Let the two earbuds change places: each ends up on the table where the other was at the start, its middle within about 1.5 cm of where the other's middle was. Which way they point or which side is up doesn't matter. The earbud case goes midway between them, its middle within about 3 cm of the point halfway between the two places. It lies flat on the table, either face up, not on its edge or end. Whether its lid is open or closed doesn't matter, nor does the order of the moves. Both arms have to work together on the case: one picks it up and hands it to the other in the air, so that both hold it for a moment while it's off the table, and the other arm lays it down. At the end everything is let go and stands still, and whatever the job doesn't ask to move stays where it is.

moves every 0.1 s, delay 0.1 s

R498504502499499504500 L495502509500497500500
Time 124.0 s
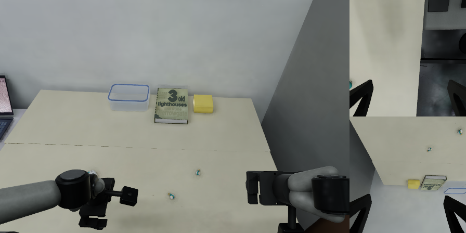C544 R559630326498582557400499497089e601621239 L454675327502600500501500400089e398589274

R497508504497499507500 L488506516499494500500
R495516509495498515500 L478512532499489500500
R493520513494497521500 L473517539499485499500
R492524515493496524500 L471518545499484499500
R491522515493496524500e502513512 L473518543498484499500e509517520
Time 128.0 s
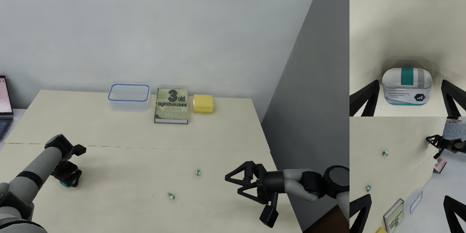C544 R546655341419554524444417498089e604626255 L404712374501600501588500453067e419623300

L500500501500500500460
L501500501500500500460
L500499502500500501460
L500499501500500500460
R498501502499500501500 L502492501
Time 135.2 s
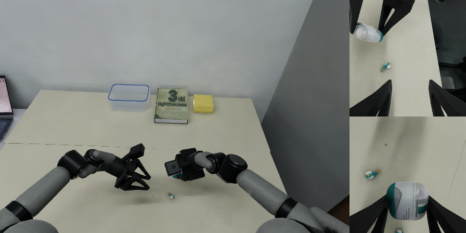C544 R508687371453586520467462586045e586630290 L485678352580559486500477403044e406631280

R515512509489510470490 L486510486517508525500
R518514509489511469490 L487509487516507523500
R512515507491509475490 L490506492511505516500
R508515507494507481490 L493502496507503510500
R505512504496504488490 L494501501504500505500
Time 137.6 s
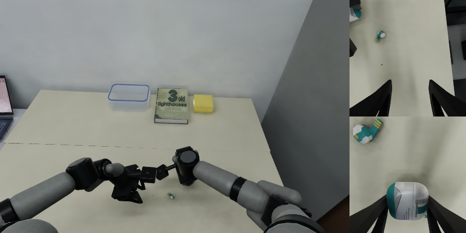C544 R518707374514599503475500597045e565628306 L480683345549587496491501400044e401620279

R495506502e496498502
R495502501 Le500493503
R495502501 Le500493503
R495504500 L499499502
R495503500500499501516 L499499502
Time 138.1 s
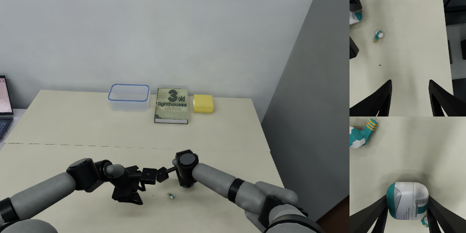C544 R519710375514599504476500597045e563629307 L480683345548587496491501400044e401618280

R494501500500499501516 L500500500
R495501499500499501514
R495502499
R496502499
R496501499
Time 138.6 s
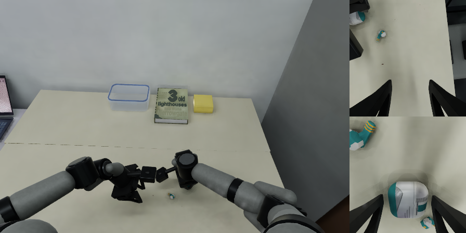C544 R518710375514599504476500597059e563629307 L480682345549587497491501400044e401618280

R497500500
R497491500
R498482500
R506471505499499506500 L509507508500503500496
R520465512497500510500 L518513515500505500500
R541474523495501518482 L534521526500508499500
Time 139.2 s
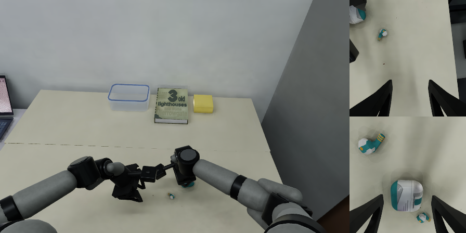C544 R516703376507600503472499596059e566627307 L481685348548588496490501400041e403620282

R549484529493500525482 L545526534500511499500
R545501523493501522490 L544527531500510499500
R533513511493501517500 L543522522500509498500
R507514502495499511500 L528515512500505499500
R495508500498499506500 L516511505
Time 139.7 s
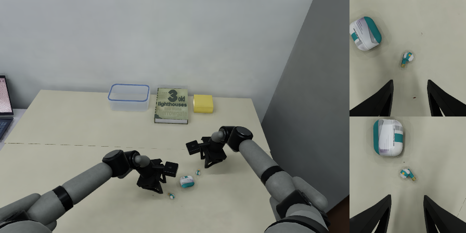C544 R535698388474596494473499596039e572624306 L497698362548587489477501403040e421632295

R494502500 L507504500
L501503500
R503501500
R502501499
R502500500
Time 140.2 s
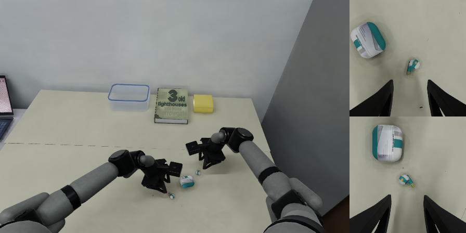C544 R533699388470595492471498596039e570626307 L500700363548587489476501403040e424634297

hold
hold
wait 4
R498506498500495498500 L503505498500504498500
R495511497501489496500 L505510497499507497500
R490517496502485495500 L508518494498508496500
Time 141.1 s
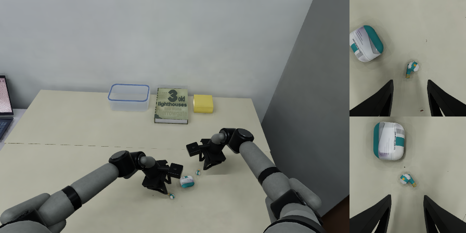C544 R534701387472596491467499594039e569626307 L501702362548586487471501404040e425635297

R486519497502484495500 L510522494498509496500
R489517499502491497500 L510518495499506497500
R490512502 L509512497
R496507503 L506504500
R498505502 L503503501
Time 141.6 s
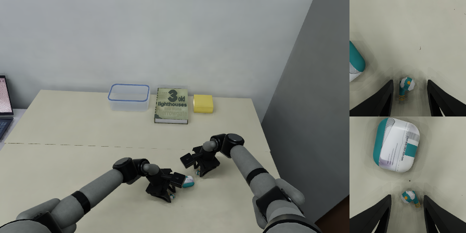C544 R530710386479597489452500588039e562627310 L505710359550584479461500408040e431639298

R497503501 L501503501
R496503501 L502504501
R497502501501500501461 L501502501500499500460
R497501502501500501461 L501500501500499500460
R498500502501500500476 L500500502501499500475
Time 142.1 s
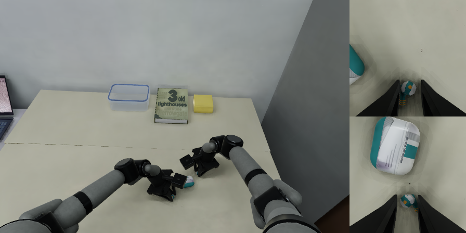C544 R530711385479597489452500588022e561628310 L506711359550584479461500408021e432639298

R498500502501500500482 L500500502501499500483
R499500502501500500482 L500499502500499500483
R499500502501500500482 L500500502500499500483
L499492502
L498485502
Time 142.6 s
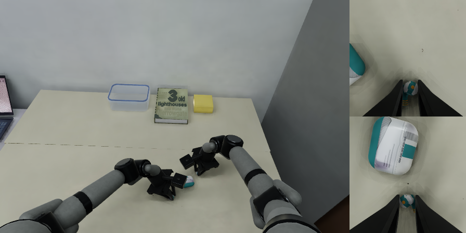C544 R530711386478597489452499588019e562628310 L506711359550584480462500408017e431639297

R499491500 L486477508500493500490
R499481500 L474474513500486500490
R493473493 L455480521500478501490
R491470486 L444485528500472501490
R477480472500500497490 L444490526500472501490
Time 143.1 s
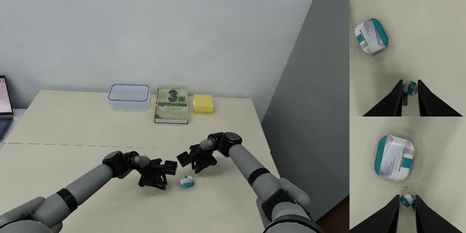C544 R526704384478597490452498588019e566627308 L495700366554584493485501401017e422635295

R467490463500501496490 L449493521499474501490
R459497457 L465495514499482500490
R457500456500500499490 L479495509500489500490
R469507465 L492498502500495499490
R477511475501500499490
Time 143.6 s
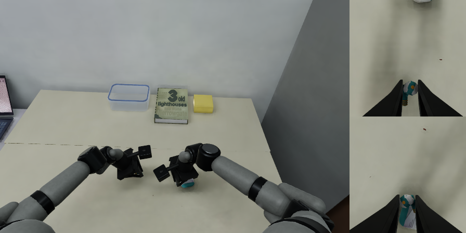C544 R506700365482598491451499587019e574627302 L476696374553584511518501402017e414633289

R490512488
R493509493
R496504498
R498501499
hold
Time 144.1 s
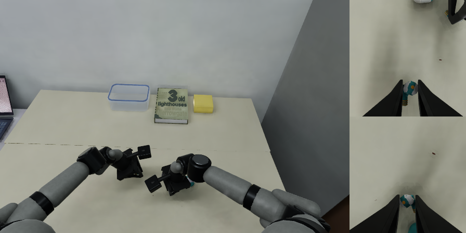C544 R502704360482598492452499588019e573630301 L476696374553584511519501402017e414633289

hold
hold
R500506499
R500511500
R500514499
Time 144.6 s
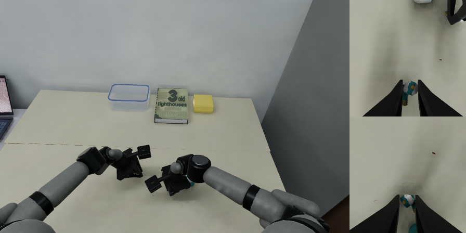C544 R502705360483598492453499588019e573630301 L476696374553584511519501402017e414633289

R499514498
R498509499
R498505499
R498503500
R498503500
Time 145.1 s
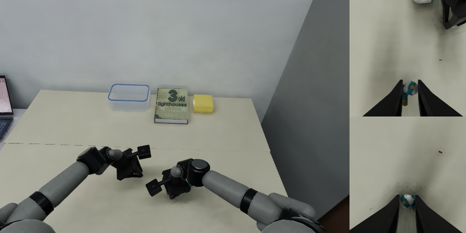C544 R503710360483598492453499588019e571632301 L476696374553584511519501402017e414633289

R499502500500499500515
R499500500500499500515
R499500500500499500513
hold
hold
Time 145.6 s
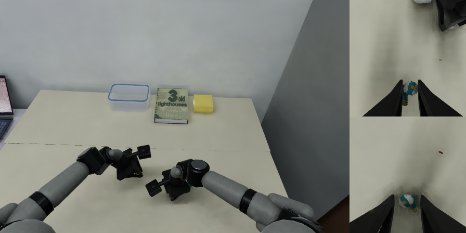C544 R503711360483598492453499588032e571633301 L476696374553584511519501402017e414633289

hold
hold
R500489500
R501479499
R513469496 L512501503500497500490
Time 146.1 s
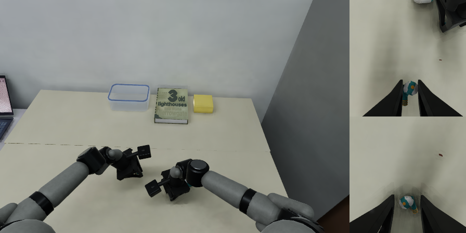C544 R502709359483598492452499587032e572631300 L476696374553584511519501402017e415634289

R528466494 L523501505500495500490
R550475488 L547501508499493500490
R562482484 L561503510499491500490
R568487482e542476465 L569500513501490499490
R567488481e538475463 L568499514501489500490
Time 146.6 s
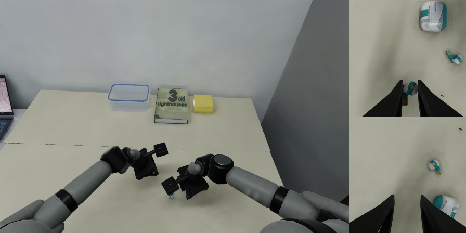C544 R519696354483598492451498587032e587620293 L493698378552584518533500405017e426639294

R562492477 L567501512500489500490
R560494476 L569500511500490499490
R544493485 L566501510500490499490
R530493492 L563503508500491499490
R510496495 L545511506500493500490
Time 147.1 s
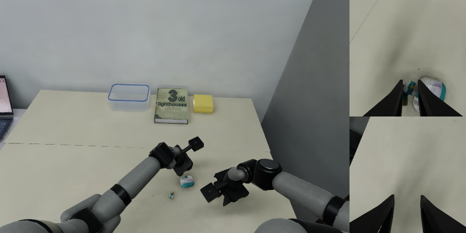C544 R547692347484598492452500588032e600607280 L523699386547584529551501414017e453643302

R501497498 L530518504500496500490
R499498500 L512523501
R499498500 L503524499
R499498500 L500515500
R499498500 L501507500
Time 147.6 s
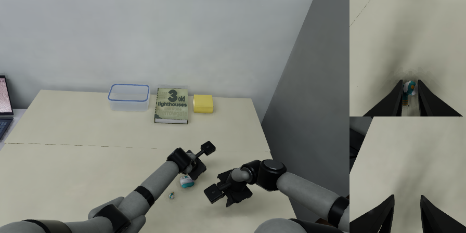C544 R548692346484598492452500588032e601605279 L533709388545584531556500417017e467642304

L503502500
L502502501
L501502500500500500516
L500501500500500500516
L501500500500500500513
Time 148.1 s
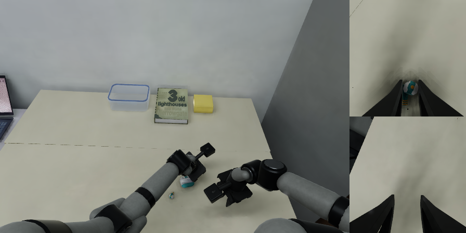C544 R548691346484598492452499588032e601605279 L533711388545584531556500417024e468642304

hold
hold
hold
hold
L499492499
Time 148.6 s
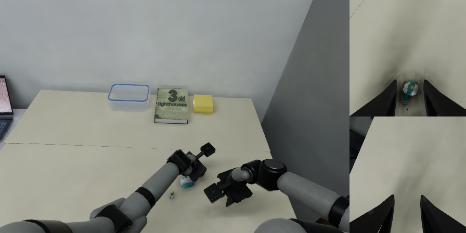C544 R548691346484598492452499588032e601605279 L533711388546583531556500417031e468643304

L497483498
L494468496
L491458495
L491456496
L492460496
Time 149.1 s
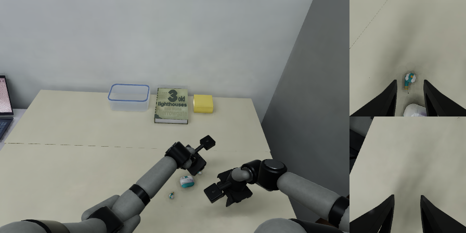C544 R548691346484598492452499588032e601605279 L531696387545583532557501418031e463643303

L494474495
L496483496
L499494496
L500499496
L501500497
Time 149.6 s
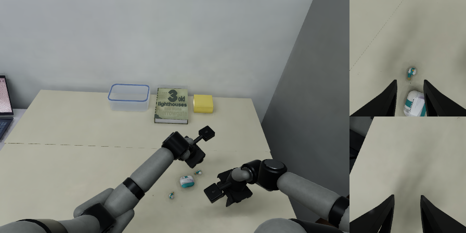C544 R548691346484598492452499588032e601605279 L529686386545583533557501418031e459642304

L501500497
L501501497
L501500497
L500500498
hold
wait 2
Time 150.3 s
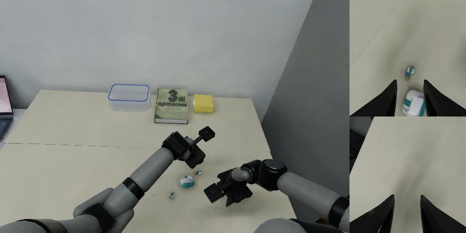C544 R548691346484598492452499588032e601605279 L529686386545583532556501417031e459642304

hold
hold
hold
hold
hold
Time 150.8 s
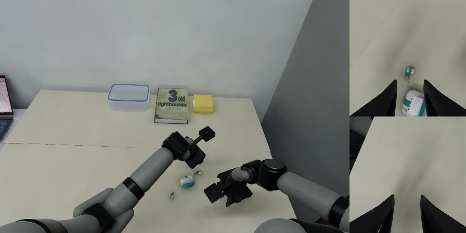C544 R548691346484598492452499588032e601605279 L529686386545583532556501417031e459642304

hold
hold
hold
hold
hold
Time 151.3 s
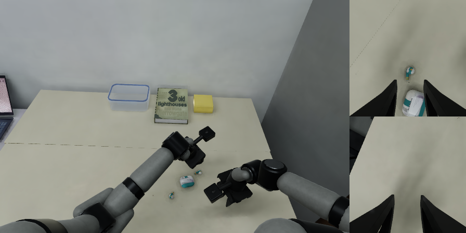C544 R548691346484598492452499588032e601605279 L529686386545583532556501417031e459642304

done
